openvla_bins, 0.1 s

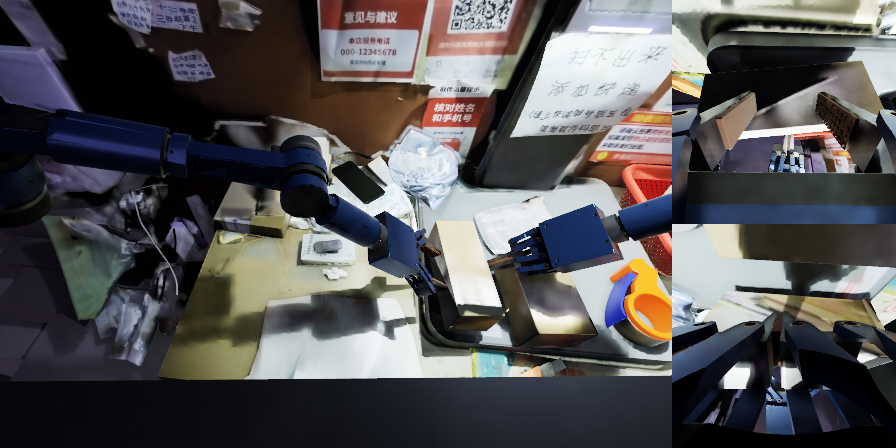R 297 77 603, -60 37 71, -2 88 -47, 0. L 192 88 605, 71 37 59, 1 -85 53, 61. Base. Head 0 53. Camera 648, 0 -60 -80

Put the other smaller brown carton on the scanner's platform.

129 129 128 128 128 128 0 129 129 128 128 128 128 202 128 128 128 128 128
